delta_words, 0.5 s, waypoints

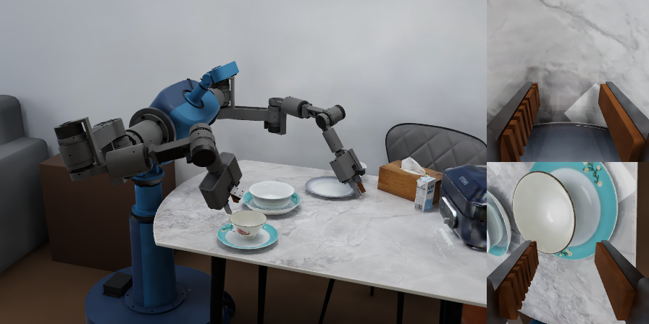R -33 646 1407, 25 87 43, -45 49 -75, 36. L 427 773 1804, 47 83 -30, -53 -1 -85, 36. Base. Head 0 67. Camera 796, 0 34 94, 100 0 0

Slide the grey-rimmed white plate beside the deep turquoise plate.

R right 0 tipaway 0 close 1 L left 1 down 1 away 1 tipaway 0 close 1 B500500500 E500499
